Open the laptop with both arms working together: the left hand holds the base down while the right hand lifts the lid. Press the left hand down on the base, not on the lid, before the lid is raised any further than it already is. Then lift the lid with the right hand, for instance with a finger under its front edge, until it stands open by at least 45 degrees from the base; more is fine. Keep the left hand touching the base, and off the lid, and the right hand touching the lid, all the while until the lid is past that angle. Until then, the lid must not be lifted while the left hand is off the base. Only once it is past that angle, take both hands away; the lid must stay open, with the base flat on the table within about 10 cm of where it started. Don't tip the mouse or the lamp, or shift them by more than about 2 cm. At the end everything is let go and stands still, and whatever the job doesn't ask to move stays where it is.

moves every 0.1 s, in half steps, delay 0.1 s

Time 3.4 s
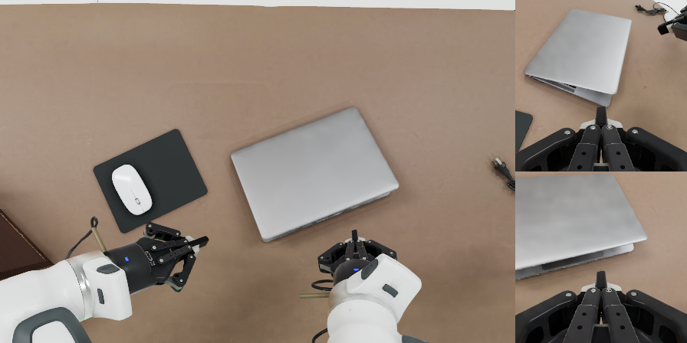C584 R546684239520584550596472509000e596584117 L481681237575561525553467422000e395584128

R488542494520498496500 L550560499518516486500
R482552496522498495500 L556566501522518481500
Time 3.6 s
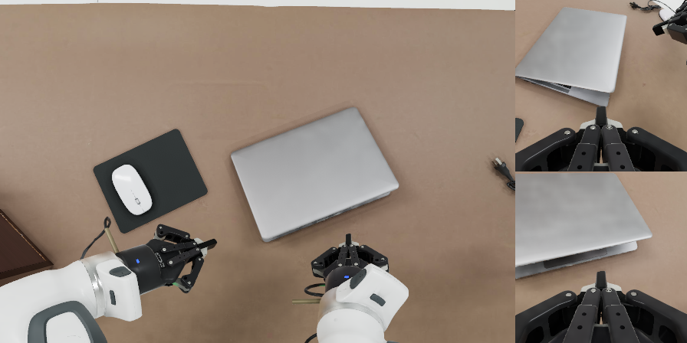C584 R545686238521583552595470508000e594584117 L483684236577559525550468420000e396583131

R486544496518498496500 L546552505516516486500
R486550500516498496500 L544558511516514486500
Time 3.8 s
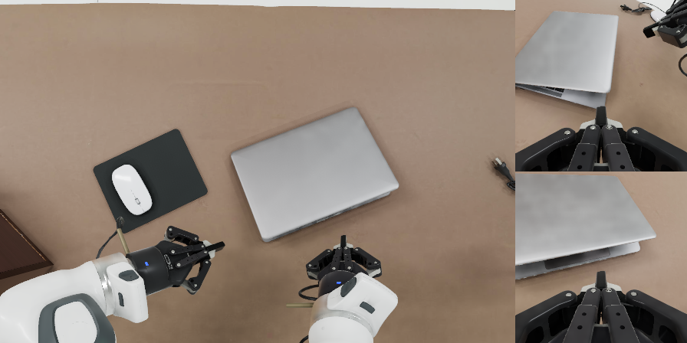C584 R543689237523579556594468507000e592585117 L487689234581554524545470416000e399583136

R486552504514498498500 L542554513516514486500
R486554508514498500500 L542554513518514484500
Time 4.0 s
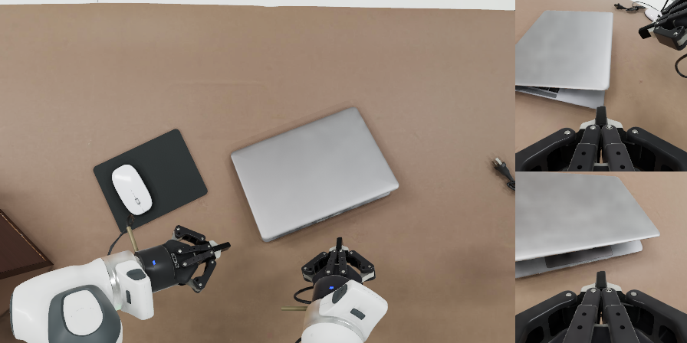C584 R542692236524577560594466506000e589586117 L489694234583551522540471413000e402583140

R488554506510498500500 L536552513516512486500
R490546506508498500500 L530544517514510488500
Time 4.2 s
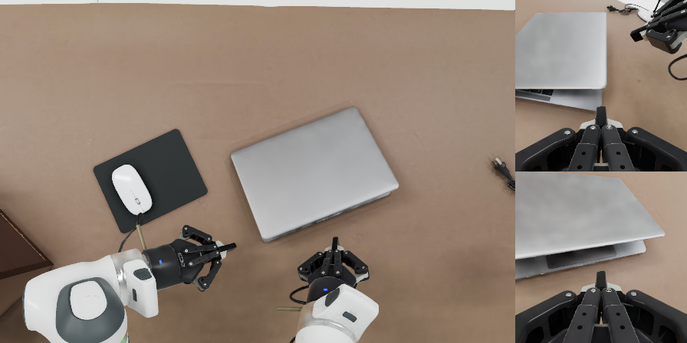C584 R541697237525573563593464505000e586586118 L492699233587546520535473410000e406584147

R492538506506498502500 L524534517512508490500
R492530508506498502500 L518526520510506492500
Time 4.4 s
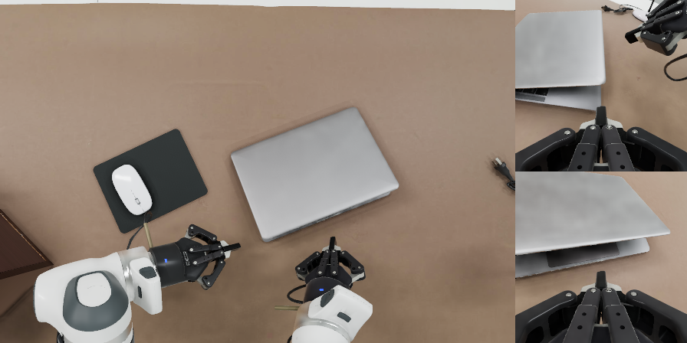C584 R540700236525572564593463505000e583587119 L494703233588544518531475409000e409584151

R494524510 L514518520510504492500
R494522510 L512514518510502492500
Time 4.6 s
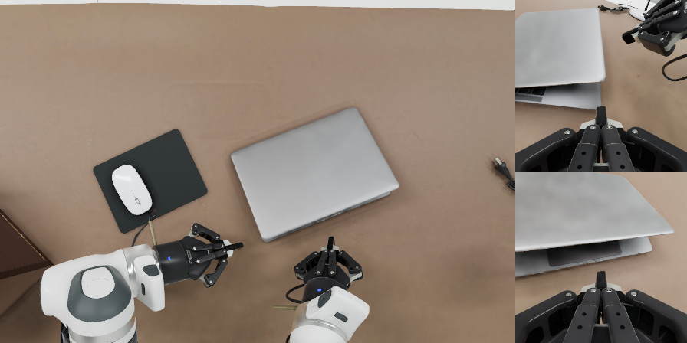C584 R540701236525571565592462505000e582587120 L495705233589543517530475408000e410585153

R494520508504500504500 L510514518510502492500
R492520508 L510514518508502492500
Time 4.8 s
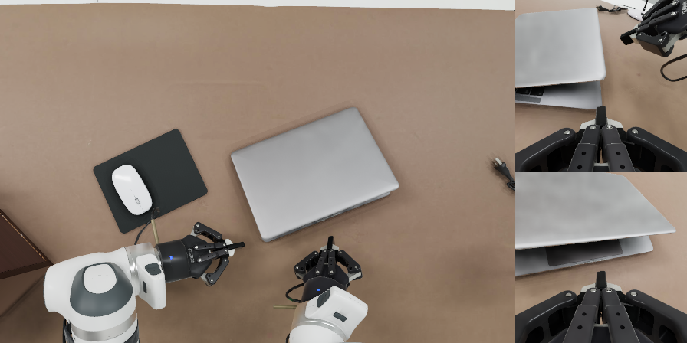C584 R541703237526571566592462505000e581587120 L495706233589541517528477407000e412586155

R492518508504498504500 L508514518508502492500
R492512510 L508510518506500494500
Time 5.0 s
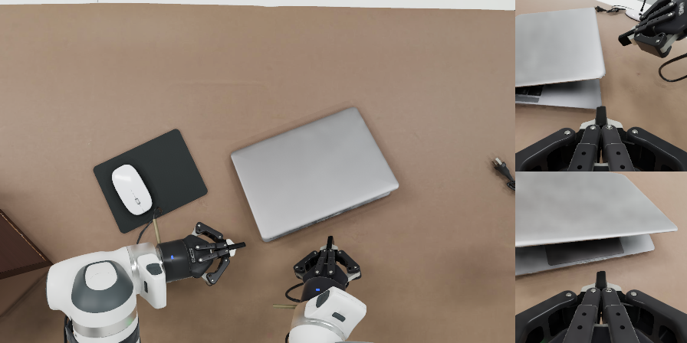C584 R541704237526570567592462504000e580587121 L496707233590540516527477406000e413586156

R492508510 L506506518506498496500
R492504510 L506500518504498496500
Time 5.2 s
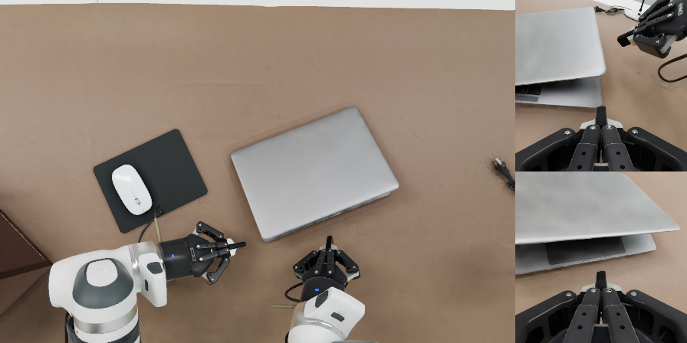C584 R540705237526570567592461505000e579588121 L496708233591539516526478406000e414587158

R492502508 L506496516504498496500
R492500508 L504494514504498496500
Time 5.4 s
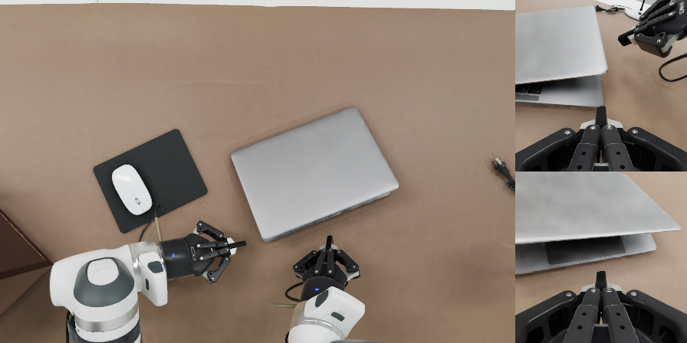C584 R541705237526570567592461505000e579588121 L496709234590539516526478406000e414587158

R492500508 L504494514504498496500
R494502506 L504498512
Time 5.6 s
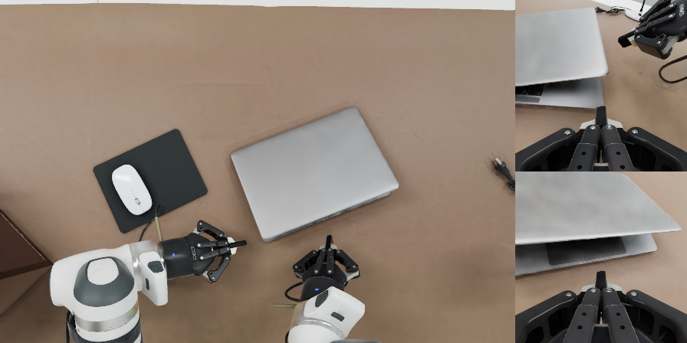C584 R540705237525569568592462505000e579588122 L496708234591538517526478406000e414587158

R496502504 L502500508
R496502502 L502502504
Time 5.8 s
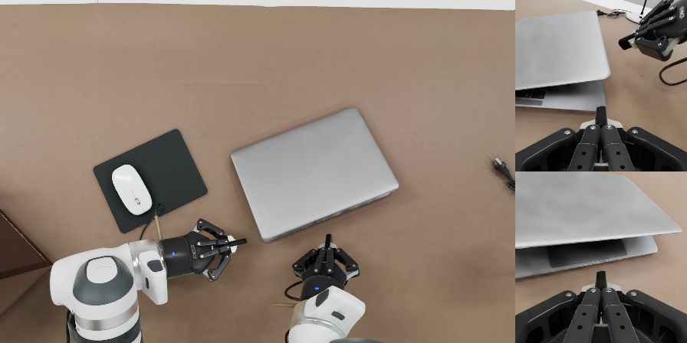C584 R540705238524569568593463505000e579588122 L496708235591538517527479406000e414587159

hold
hold
